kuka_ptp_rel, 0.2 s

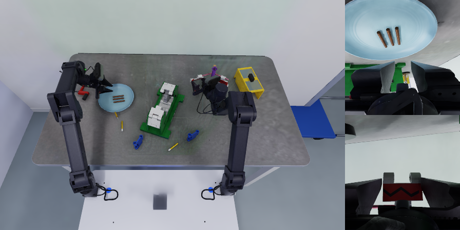R joints 0 134 68 59 -31 1, 573 -201 92, 84 54 -8, -52 84 14, 64. L joints 11 143 129 -71 48 98, 516 278 90, 19 -71 -68, 98 11 16, 27. Camera -166 -34 928, 52 -2 -85, -1 -100 2

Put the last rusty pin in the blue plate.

R: PTP_REL {A1 -0.18, A2 0.03, A3 0.09, A4 -0.27, A5 0.58, A6 -0.43}
R: GRIP(53.8)
L: GRIP(28.3)
